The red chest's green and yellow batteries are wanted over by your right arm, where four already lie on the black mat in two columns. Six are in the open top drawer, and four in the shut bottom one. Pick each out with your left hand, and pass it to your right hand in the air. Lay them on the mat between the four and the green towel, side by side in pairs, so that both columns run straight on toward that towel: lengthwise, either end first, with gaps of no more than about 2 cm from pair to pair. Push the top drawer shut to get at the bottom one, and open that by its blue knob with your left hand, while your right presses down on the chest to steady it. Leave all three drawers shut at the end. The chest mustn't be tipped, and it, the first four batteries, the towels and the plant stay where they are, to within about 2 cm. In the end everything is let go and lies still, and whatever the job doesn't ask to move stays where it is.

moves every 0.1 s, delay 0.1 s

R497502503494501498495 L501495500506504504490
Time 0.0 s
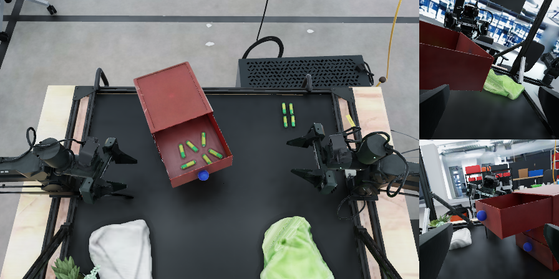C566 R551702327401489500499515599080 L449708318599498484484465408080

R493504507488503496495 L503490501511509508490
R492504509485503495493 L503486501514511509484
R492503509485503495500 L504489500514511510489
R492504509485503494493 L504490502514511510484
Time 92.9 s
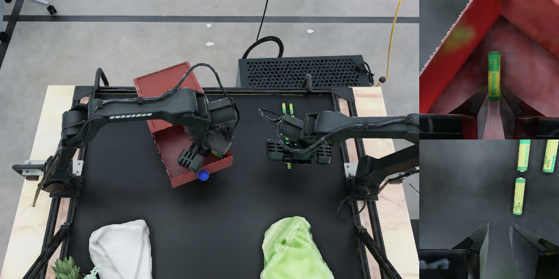C566 R560745340480598501598520500019 L501722339524597494450507414009

R492488498500500509500 L500500500500500500492
R492488497499500509500 L499494500501503498492
R492487497499500509500 L498488500503507496492
R492487498500500509500 L498485501504508495492
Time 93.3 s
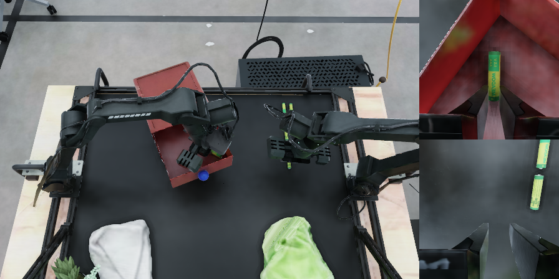C566 R556740339468595500595532500019 L501721339525597495448509415009

R492488498500500509500 L498486501503507495492
R492488498500500509500 L499486501503508495492
R492488497500500509500 L500485501503509494492
R492488498500500509500 L500485500503509494492
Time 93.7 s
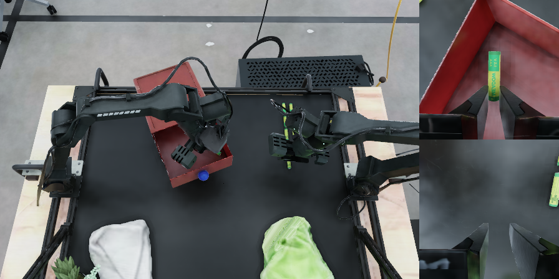C566 R553735339455589501589545500019 L500714340533594495439518423009

R492488498500500509500 L502486499504509494492
R492487497500500509500 L504486500504509494492
R493488497500500509500 L505486500504509494492
R493488497500499509500 L507486501505512492492
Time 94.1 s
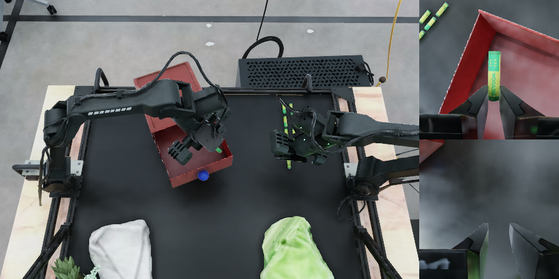C566 R550730338445584501584555500019 L502710340539592495432525431009

R492488497500499509500 L509486501506514491492
R492487498499500509500 L510488500506515491492
R492488498500500509500 L511490500506515491492
R492488498500500509500 L513492500506514491492
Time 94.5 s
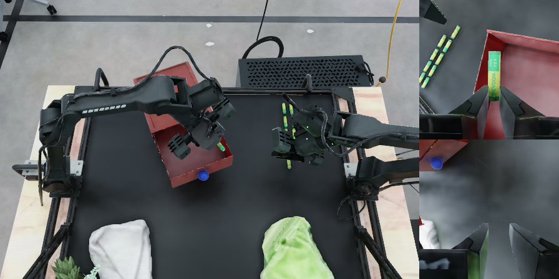C566 R546725337434575501575566500019 L506704340550586492424540449009

R492487498500500509500 L513493500506514492492
R493487498500500509500 L513493501505513492492
R492488497500499509500 L514495500505512493492
R492488497500499509500 L514494501505511493492
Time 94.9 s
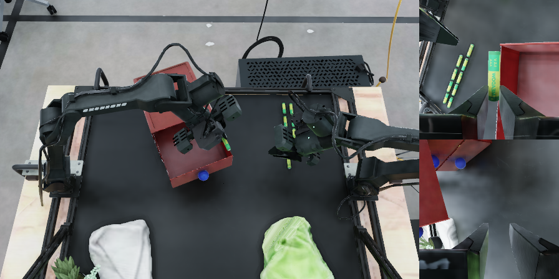C566 R543720337425566502566575500019 L511702340558581488421552467009

R492487498500500509500 L514494500505512493492
R493488498499500509500 L513495500505512493492
R493488498499500509500 L509496500503508495492
R492487498500500509500 L506498500502505497492
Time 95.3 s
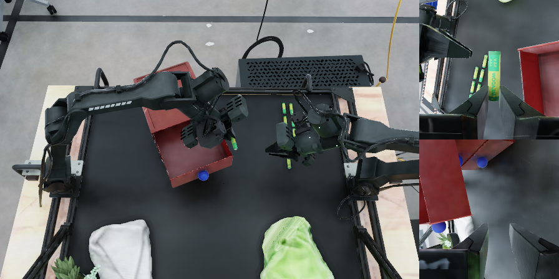C566 R540716336418558501558582500019 L516700340562576484422560480009

R492487498500500509500 L505498500502504497492
R493487498500500509500 L505497500502504497492
R493488497500499509504 L505498500502504498492
R492488497500500509500 L505498500502504498492
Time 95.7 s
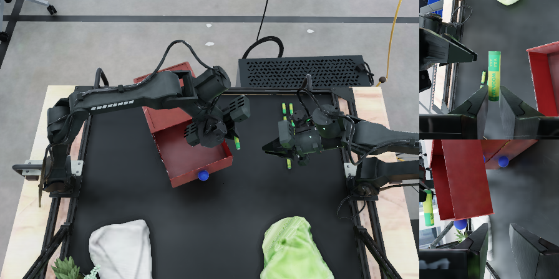C566 R536711335412547501547588500019 L518700340565574482424563486009

R492488497500500509500 L504499500501504498492
R494489499500500508500 L504499500501504498492
R496492499500500506500 L503498500501503498492
R496493499500500505500 L503499500501502498492
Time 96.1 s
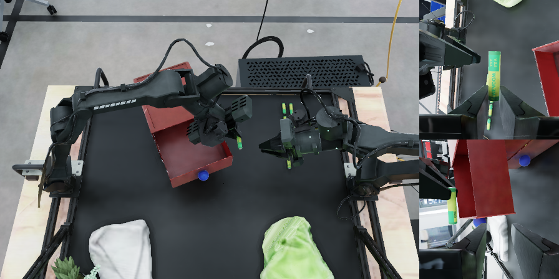C566 R533706335407536501536593500022 L519699340565573480425565491009

R496493498500500505500 L503499499501502498492
R496492499500500505500 L502499500501503499492
R496494499500500505500 L502499500501503499492
R496494499500500505500 L502498500
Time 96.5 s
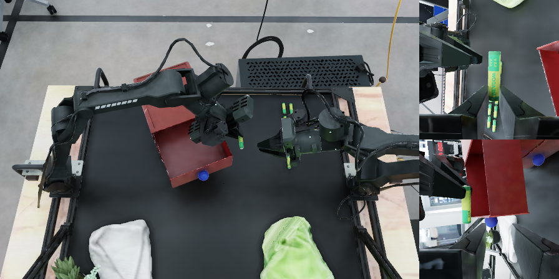C566 R532703334405530501530596500022 L520699341566572479426567494009

R496495499500500504500 L502499499501502499492
R497496499500499503500 L502499500
R498496499500500503500 L502499500501502499492
R499498499
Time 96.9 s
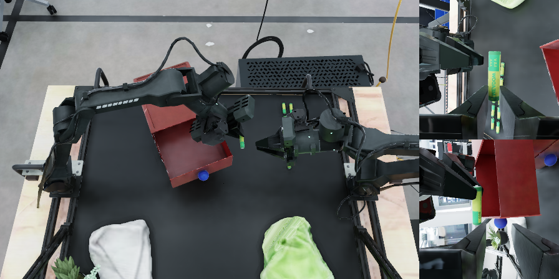C566 R530701334403524501524597501022 L521698341567571478427568497009

R498499499500500502500 L501499500
R498497499 L501499500500501499492
R498496499500500503500 L502499500
R497496500500500503500 L502500499501502499492
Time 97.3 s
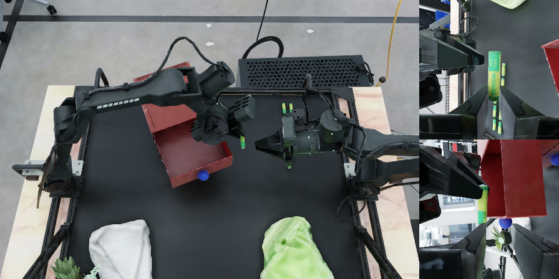C566 R529700333402521501521598501022 L522698341567570477427569498009

R497497499500500503500 L502499499
R497496499500500503500 L502499500501502499492
R498496499500500503500 L502499500
R498496500500500503500 L501499499500502499492
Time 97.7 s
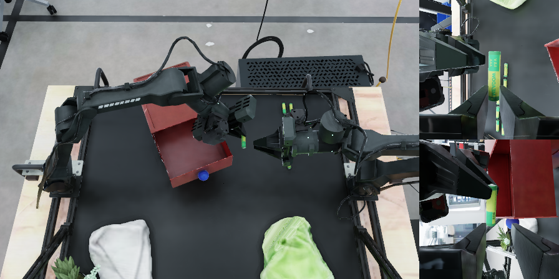C566 R528697333401516501516599501022 L522698340568570476428570500009

R498497499500500503500 L501499500
R499499499
hold
hold
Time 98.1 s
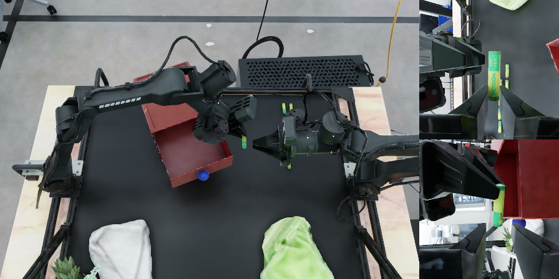C566 R528697333401513502513599501022 L523698341568569475429570501009

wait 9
R494500501
R488501502499499500500
R485499501
R489499501
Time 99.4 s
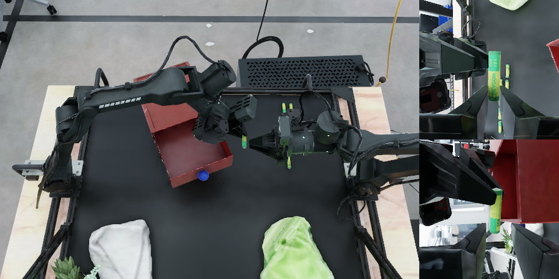C566 R525697334401514501514599501022 L523698341568569475429570501009

R493500500
R494499501
R495499501
R497499500
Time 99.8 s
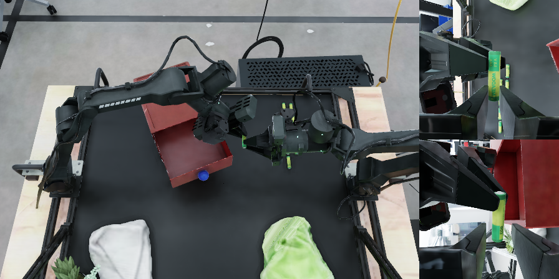C566 R521697334401514500514599500022 L523698341568569475429570501009

R499500500500500500477
R499499500500500500477
R500499500500500500489
R500499500500500500491
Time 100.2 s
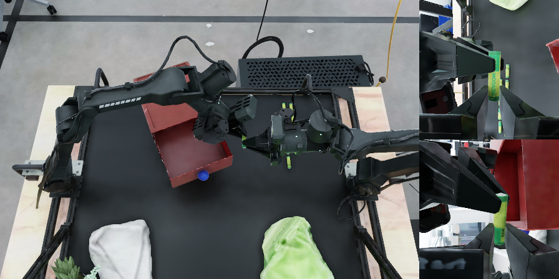C566 R521697334401514501514599500009 L523698341568569475429570501009

R500499500500500500491
R500499500500500500491
L500500500501500500514
L500499500501500500513
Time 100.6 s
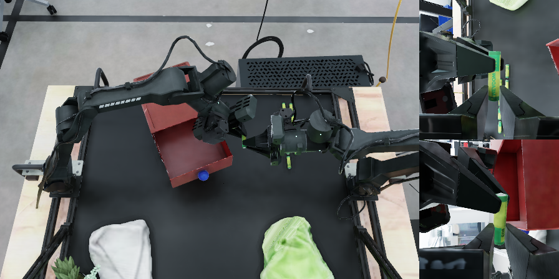C566 R521697334401514501514599500009 L523698341568569475429570501011

R501500500 L499499500500500500510
R502499500 L497497501
R505505500500500497491 L495498499501498500500
R508509501500500493491 L493498497502496500500
